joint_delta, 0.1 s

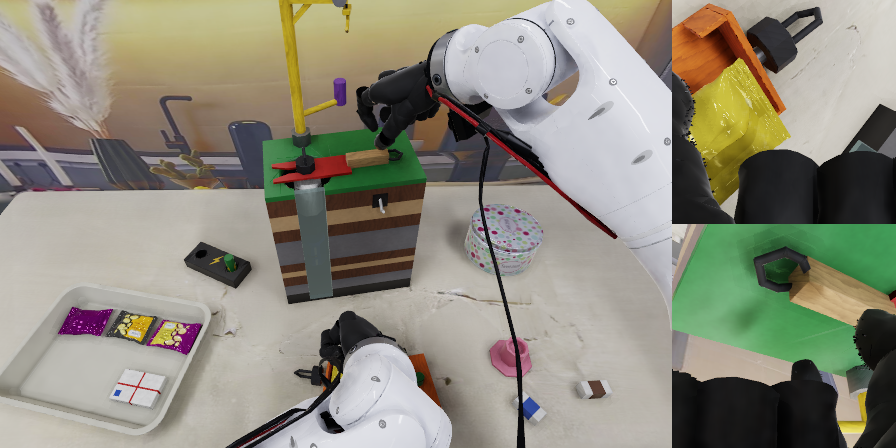R joints -36 -61 53 -89 -35 -2 56, 578 -66 326, -6 42 -90, -99 -15 0, 30, tips -33 -124 207, -20 -154 204, -30 -119 117, -5 -123 123, 0 -119 94. L joints 75 -84 -27 -100 117 19 -80, 348 -2 63, 0 23 -97, 100 2 0, 48, tips -18 109 223, -7 165 213, -11 112 130, -3 124 111, 16 121 105. Camera 71 -10 673, 69 2 -72, -2 -100 -4

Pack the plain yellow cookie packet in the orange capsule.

R500500500500500500500502t500500500i500501500l500500500 L506507500502497502513454t500500500i500501500
